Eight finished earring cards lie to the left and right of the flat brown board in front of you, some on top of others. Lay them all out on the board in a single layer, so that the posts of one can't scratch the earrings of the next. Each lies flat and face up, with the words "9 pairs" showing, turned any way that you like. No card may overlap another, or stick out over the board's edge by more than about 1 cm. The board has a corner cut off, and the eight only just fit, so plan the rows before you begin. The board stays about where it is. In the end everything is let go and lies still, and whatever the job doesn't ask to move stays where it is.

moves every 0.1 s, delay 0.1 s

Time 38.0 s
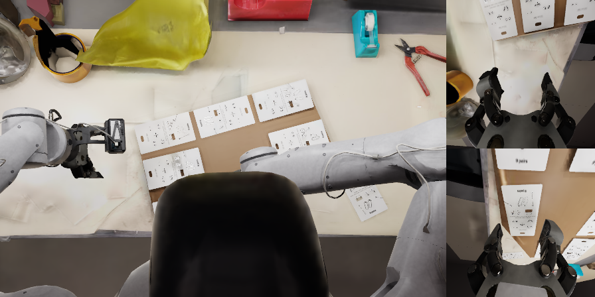C579 R513816282492600498473500596079e588715284 L431804302532594505510502400083e371711240

R545489503500527501500
R562495503499535500500e562503458
R568498502499538500500e563505446
R570500501500541500507
R570500501500541500507
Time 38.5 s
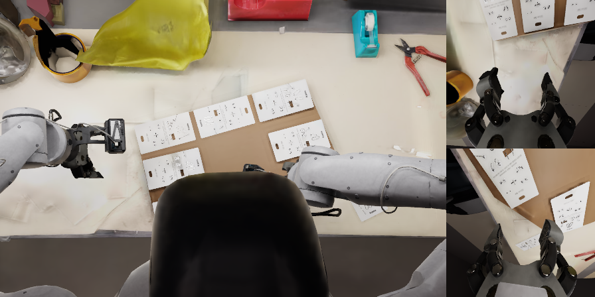C579 R539812285492600503527499596081e611713267 L431804302532594505510502400083e371711240

R570501501499540501506
R571502501499540500500
R565510502500537500500
R559518503501533500500e512502460
R539518500500521499500
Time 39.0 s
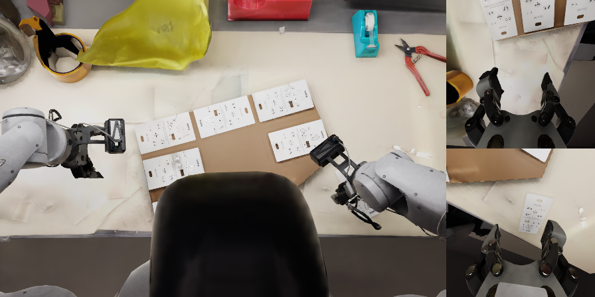C579 R572815287495600508582500558088e628711241 L431804302532594505510502400083e371711240

R521514498499511500500
R506506500499504501500
R503502500
hold
hold
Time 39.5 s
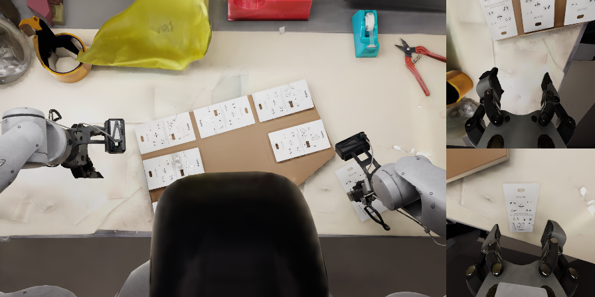C579 R581819287496600508590500545088e629712236 L431804302532594505510502400083e371711240

hold
R499506501
R498512501
R499518500
R499522499
R500520499
R499516499
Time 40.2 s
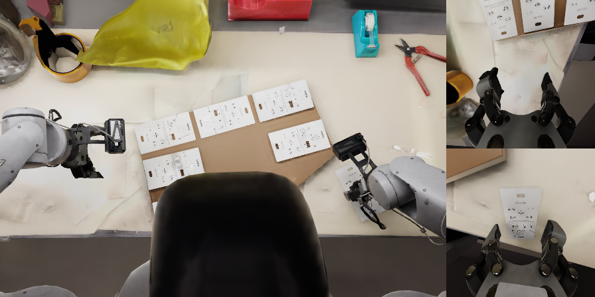C579 R580826287496600508590500544088e628714240 L431804302532594505510502400083e371711240

R499510499
R500507499
R500503499500501500494
R500502499500501500494
R500501499500500500488
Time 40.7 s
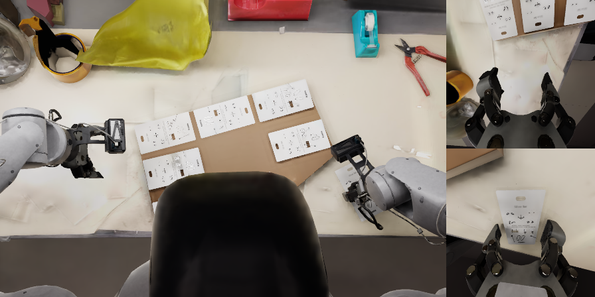C579 R580830287496600508590500544084e627715242 L431804302532594505510502400083e371711240

R500500500500500500488
R500500500500500500488
R500500500500500499488
R500498500500500499488
R501495500500500499488
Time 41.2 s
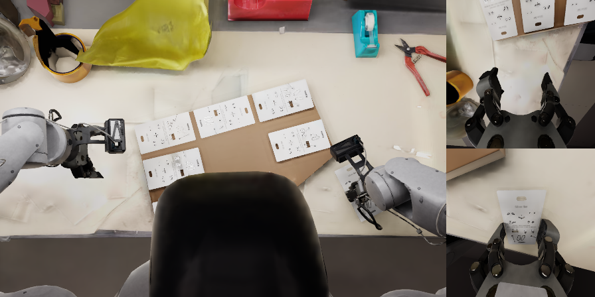C579 R580830287496600508590500544067e627715242 L431804302532594505510502400083e371711240

R501487500501500500488
R500481501501500500494
R500477502501500500494
R499475503501500500494
R499484502501500501504
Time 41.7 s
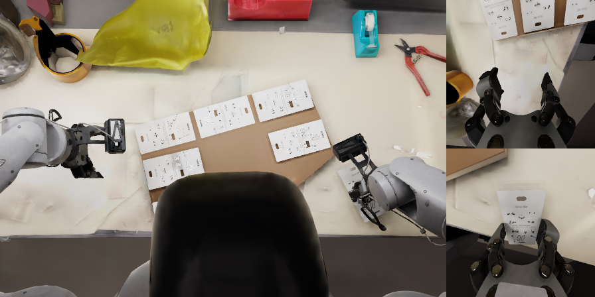C579 R580822286497600507590500544066e628713239 L431804302532594505510502400083e371711240

R499494503
hold
hold
hold
hold
hold
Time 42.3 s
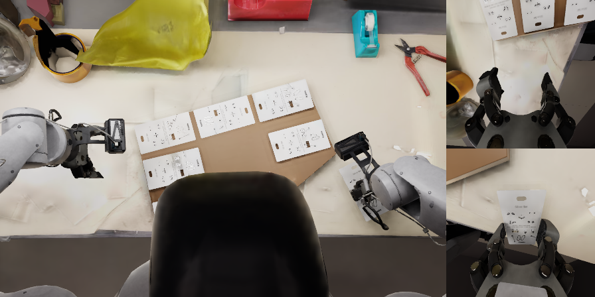C579 R580820287496600508590500544066e629712237 L431804302532594505510502400083e371711240

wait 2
R496489501500498500500
R493478502500496500500
R476479507501488500500
R462486511501480500500
R445493514500471500500
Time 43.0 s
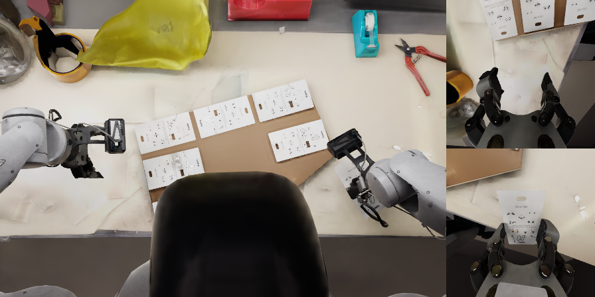C579 R574813288495600508584500554066e628711240 L431804302532594505510502400083e371711240

R437497517500467500500
R433499518500465500500
R433500518500465500500e461517554
R432500518501465500500e456519549
R431501516500466500500
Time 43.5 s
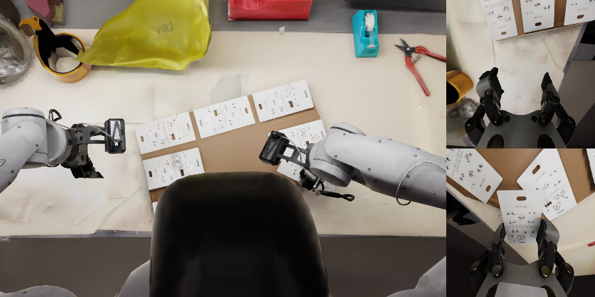C579 R543812297492600504539500592066e613716265 L431804302532594505510502400083e371711240

R432501516500466500500
R432501518501466500500
R441508516501470500500
R449515514501475500500e449518518
R469524507500485499500e465522507
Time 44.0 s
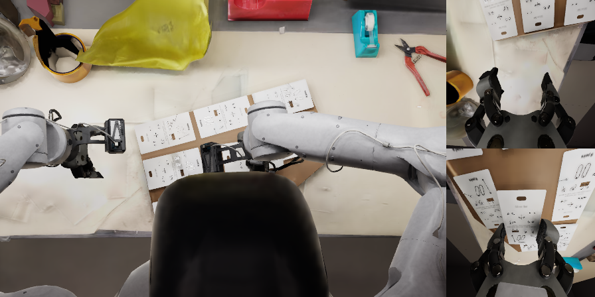C579 R512814305491600499481499598066e588720283 L431804302532594505510502400083e371711240

R482529501499494500500
R494522499
R499513498
R500506499500500500514
R501504499500500499514
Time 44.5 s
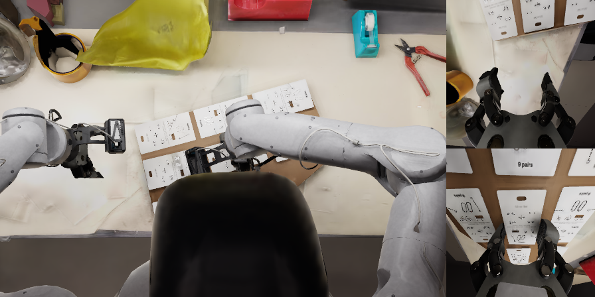C579 R505823306491600498471500596068e579727285 L431804302532594505510502400083e371711240

R501502499500500499510
R501502499
R501502499
R501502499
R501502499
R501502499
hold
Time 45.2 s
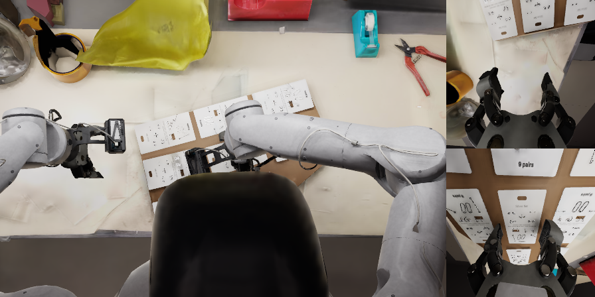C579 R505823306492600498471500596079e579727285 L431804302532594505510502400083e371711240

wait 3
R500480500
R500461500
R501454503
R506460503
R524472501501503501500
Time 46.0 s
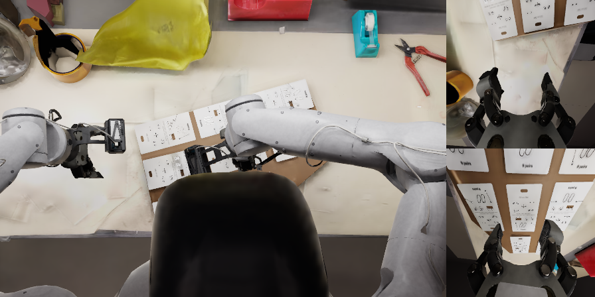C579 R507811305493600497471501596079e583721285 L431804302532594505510502400083e371711240

R540481500501506501500
R558491499500509500500
R567496498500509500500
R572499498500510500500e555498458
R572499497500510500500e551499453
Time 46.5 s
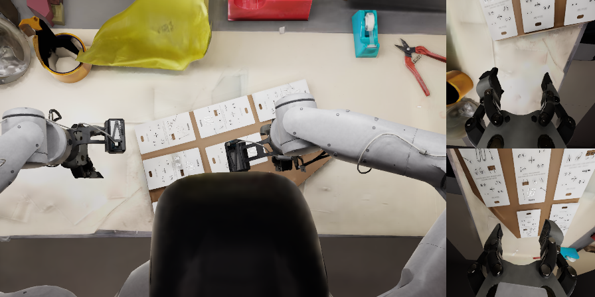C579 R531804305492600499482499598079e603716275 L431804302532594505510502400083e371711240

R571499496499511501500
R571499496499511501500
R572499497500511500500
R571498496500511500500
R562498496500509500505
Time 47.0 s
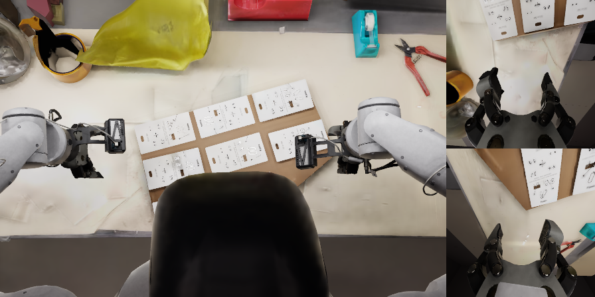C579 R566804304491600500499500600079e623713253 L431804302532594505510502400083e371711240

R554499498501508500505
R533499499501506500500
R518499500500504500500
R505499500
R502499501
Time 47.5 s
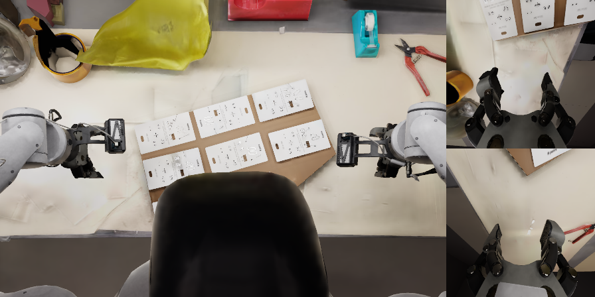C579 R584804302492600501508500600084e628711241 L431804302532594505510502400083e371711240

hold
hold
hold
hold
hold
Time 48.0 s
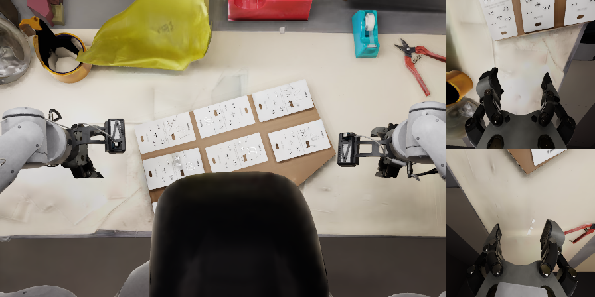C579 R585804302491600501509500600084e628711240 L431804302532594505510502400083e371711240

hold
hold
hold
hold
hold
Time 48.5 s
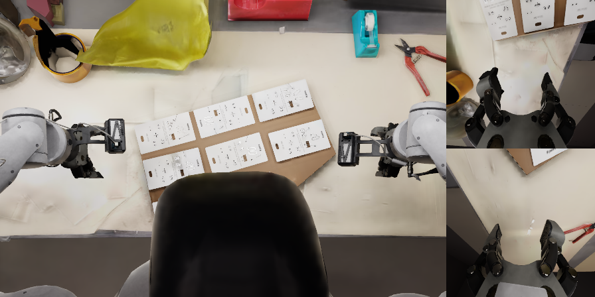C579 R585804303491600501509500600084e628711240 L431804302532594505510502400083e371711240

hold
hold
hold
hold
hold
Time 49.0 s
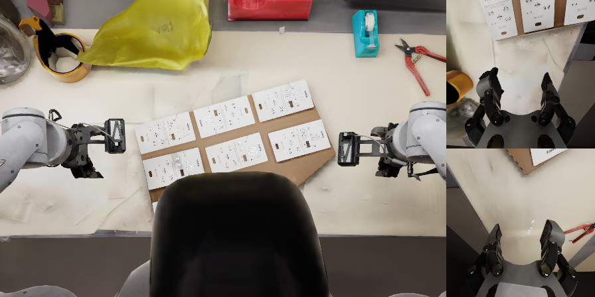C579 R585804303491600501509500600084e628711240 L431804302532594505510502400083e371711240

done
